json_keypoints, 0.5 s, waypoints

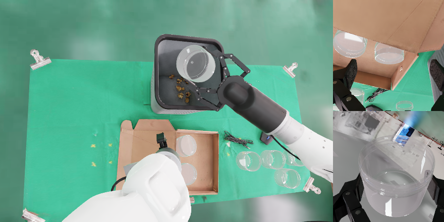R 652 22 399, 63 77 -9, -68 49 -54, 80. L 428 45 166, 7 -26 -96, 97 25 0, 97. Camera 459 197 850, 16 -22 -96, -6 -98 21
{"right": {"points": [576.1, -70.1, 409.8, 685.7, -2.3, 425.7, 618.0, 46.8, 371.7]}, "left": {"points": [420.1, 75.9, 282.0, 484.7, 59.7, 166.4, 371.5, 30.0, 166.4]}}

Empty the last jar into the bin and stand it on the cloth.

{"right": {"points": [576.0, -70.3, 410.5, 679.3, 2.3, 421.8, 623.8, 42.4, 377.4]}, "left": {"points": [417.6, 99.8, 300.5, 480.4, 81.7, 184.0, 365.4, 59.0, 184.5]}}
